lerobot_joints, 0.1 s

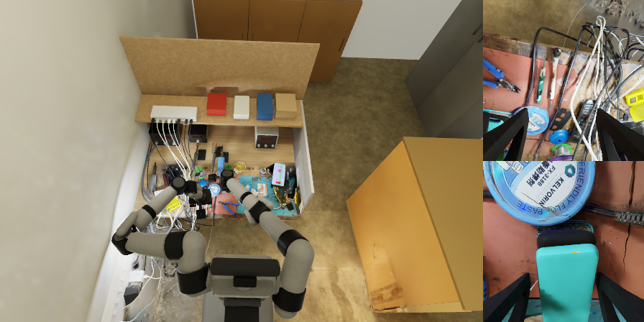R joints -38 -26 -36 -30 -57 37 -67, 517 88 32, -1 0 -100, 100 -1 -1, 59. L joints -32 65 -41 -116 -40 -45 -73, 368 210 135, -1 -1 -100, -20 98 -1, 60. Camera -110 21 1369, 51 0 -86, 5 -100 3
{"right_j1.pos": -38.4, "right_j2.pos": -25.7, "right_j3.pos": -36.0, "right_j4.pos": -29.7, "right_j5.pos": -56.6, "right_j6.pos": 36.9, "right_j7.pos": -67.0, "right_grip.pos": 66, "left_j1.pos": -31.8, "left_j2.pos": 65.4, "left_j3.pos": -40.8, "left_j4.pos": -115.5, "left_j5.pos": -40.2, "left_j6.pos": -45.3, "left_j7.pos": -73.2, "left_grip.pos": 66}

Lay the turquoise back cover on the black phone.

{"right_j1.pos": -40.2, "right_j2.pos": -25.2, "right_j3.pos": -39.1, "right_j4.pos": -29.1, "right_j5.pos": -52.0, "right_j6.pos": 37.4, "right_j7.pos": -66.3, "right_grip.pos": 67, "left_j1.pos": -31.8, "left_j2.pos": 65.4, "left_j3.pos": -40.8, "left_j4.pos": -115.5, "left_j5.pos": -40.2, "left_j6.pos": -45.3, "left_j7.pos": -73.2, "left_grip.pos": 67}
